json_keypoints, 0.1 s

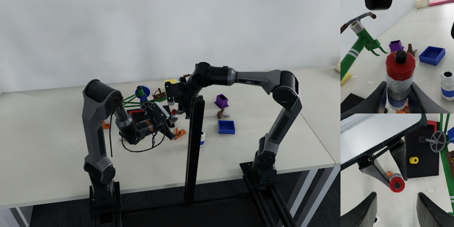R 200 -6 240, 38 25 -89, 92 -2 39, 43. L 231 9 158, 57 -78 -25, -81 -49 -32, 23. Camera -688 184 1000, 74 -13 -66, -16 -99 2
{"right": {"points": [154.1, -36.6, 346.9, 170.6, -5.7, 227.9, 228.4, -6.7, 252.2]}, "left": {"points": [162.4, 103.0, 188.5, 213.8, -1.2, 151.7, 248.3, 19.6, 165.2]}}

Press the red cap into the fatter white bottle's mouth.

{"right": {"points": [155.0, -36.2, 346.6, 172.2, -4.5, 228.1, 229.2, -6.1, 252.0]}, "left": {"points": [162.4, 102.9, 188.6, 223.0, 4.3, 155.3, 239.2, 14.1, 161.7]}}
